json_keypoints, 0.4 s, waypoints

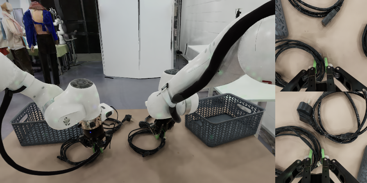R 598 -174 17, 21 11 -97, 44 -90 0, 21. L 508 101 17, 24 0 -97, 1 -100 0, 22. Camera -131 -74 535, 93 0 -37, -1 -100 -3
{"right": {"points": [573.0, -187.2, 133.2, 589.4, -156.0, 16.7, 607.6, -192.8, 16.6]}, "left": {"points": [479.1, 100.6, 133.6, 508.0, 79.7, 17.1, 507.7, 121.5, 17.1]}}

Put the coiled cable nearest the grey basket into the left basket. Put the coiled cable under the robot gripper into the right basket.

{"right": {"points": [578.4, -219.9, 221.4, 601.5, -200.2, 104.8, 608.8, -218.9, 104.9]}, "left": {"points": [470.3, 100.4, 208.5, 499.0, 90.5, 92.0, 498.9, 110.5, 92.0]}}
